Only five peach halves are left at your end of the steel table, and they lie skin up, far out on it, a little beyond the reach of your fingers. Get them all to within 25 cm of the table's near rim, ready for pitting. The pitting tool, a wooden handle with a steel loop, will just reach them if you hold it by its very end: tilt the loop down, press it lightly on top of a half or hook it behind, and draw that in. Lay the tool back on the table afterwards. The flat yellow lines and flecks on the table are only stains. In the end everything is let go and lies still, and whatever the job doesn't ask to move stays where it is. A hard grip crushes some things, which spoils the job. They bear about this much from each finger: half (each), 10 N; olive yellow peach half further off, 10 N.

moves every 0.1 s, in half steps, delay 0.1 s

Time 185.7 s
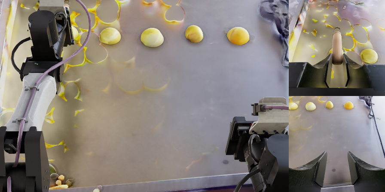C555 R557679356499522598600500501048 L447690442499517599600500501023

L494566481472500500490
L494564481474500499490
L496560480476500501490
L496560480476500501490
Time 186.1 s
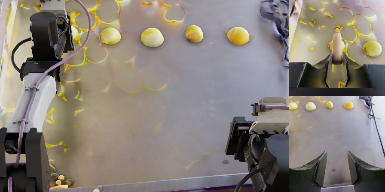C555 R557679356499522598600500501048 L447696440499528596600500501023

L495560478476500501490
L495560476476500501490
L495558476476500501490
L495564472474500501490
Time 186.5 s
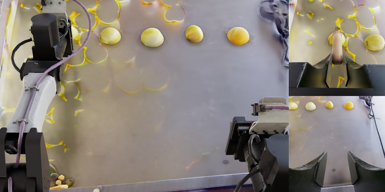C555 R557679356499522598600500501048 L447700438499534594600500501023

L500500500500500500490
L500500500
hold
hold
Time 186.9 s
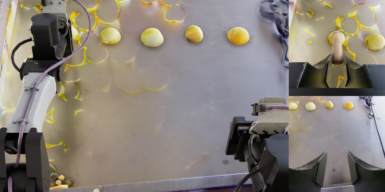C555 R557679356499522598600500501048 L447700438499534594600500501023

hold
hold
L495488495498500500490
L491470489496498501490
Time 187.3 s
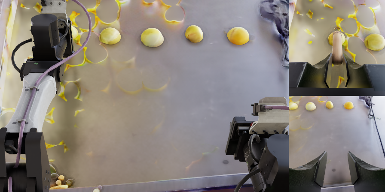C555 R557679356499522598600500501048 L447700438499534594600500501023

L490464485494498501490
L492460481492498501490
L493468475488498500490
L492476471486498500490
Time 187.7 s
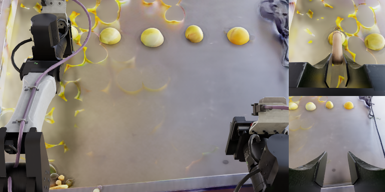C555 R557679356499522598600500501048 L447700437499535594600500501023

L492482469484500500490
L492488465482500500490
L493488461480500501490
L493488457480500501490
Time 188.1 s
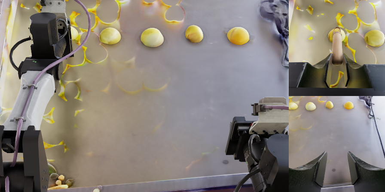C555 R557679356499522598600500501048 L447700435499539592600500501023

L494488452478500501490
L494490450478500501490
L495490446476500501490
L495492442476500501490
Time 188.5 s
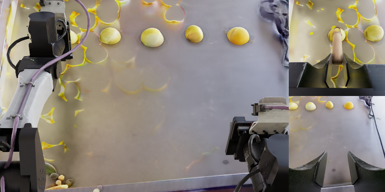C555 R557679356499522598600500501048 L447698430499544590600500501023

L494492440474500499490
L494494438474500499490
L494496440474500499490
L495496442474500499490
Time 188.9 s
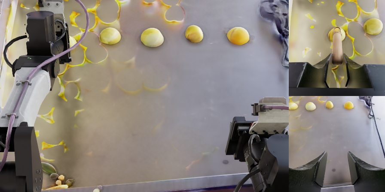C555 R557679356499522598600500501048 L447697426499549587600500501023

L494524456474500499490
L494550469472500500490
L494546487478500501490
L496542501482500500490
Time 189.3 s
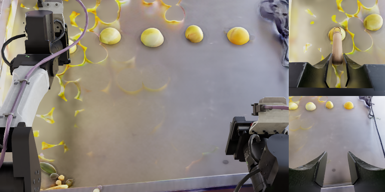C555 R557679356499522598600500501048 L447696423499553585600500501023

L495544509486500500490
L495544511488500500490
L495514495488500500490
L496486480488500500490
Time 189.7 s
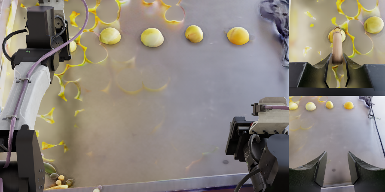C555 R557679356499522598600500501048 L447697427499553585600500501023

L496488466486500500490
L495490460484500500490
L495490444480500501490
L496492434476500499490
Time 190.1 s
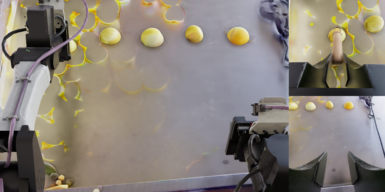C555 R557679356499522598600500501048 L447697425499556583600500501023

L496492422474500499490
L497496416472500500490
L498498405470500500490
L497500400470500500490
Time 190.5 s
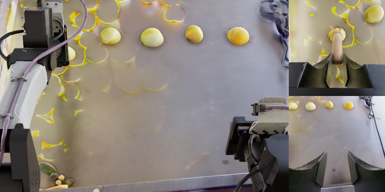C555 R557679356499522598600500501048 L447696418499561580600500501023

L498502391468500500490
L498504385468500500490
L499506381468500500490
L499508379468500500490
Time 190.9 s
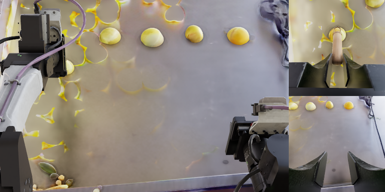C555 R557679356499522598600500501048 L447694406499567574600500501023

L499510379468500500490
L499512379468500500490
L500514375468500500490
L500516373468500500490
